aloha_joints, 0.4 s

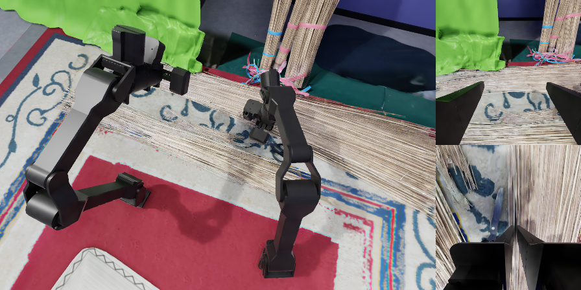R joints 26 126 107 -62 7 -62, 429 -65 83, 21 -4 -98, 98 -5 21, 3. L joints 1 69 74 -44 0 -1, 353 253 303, 78 0 -62, 2 -100 2, 86. Camera 28 -47 795, 32 14 -93, 41 -91 0
[0.010, 1.212, 1.298, -0.761, 0.006, -0.018, 1.00, 0.462, 2.193, 1.872, -1.075, 0.127, -1.075, 0.03]

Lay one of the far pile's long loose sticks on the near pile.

[0.010, 1.212, 1.298, -0.761, 0.006, -0.018, 1.00, 0.527, 2.017, 1.624, -1.189, 0.020, -1.015, 0.00]
